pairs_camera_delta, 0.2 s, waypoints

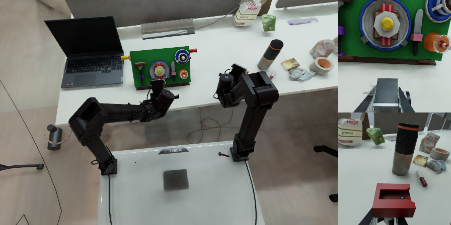R 382 -199 984, 68 -57 46, 73 56 -40, 20. L -37 -101 935, 4 -53 85, 98 -13 -13, 26. Camera 886, -2 -46 -89

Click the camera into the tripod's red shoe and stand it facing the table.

R: position x=-31 y=+11 z=-17 rotation rx=-0.8 ry=-1.0 rz=-7.4 grip=-20 | L: position x=+2 y=-8 z=-3 rotation rx=-9.6 ry=+4.6 rz=-2.2 grip=-26
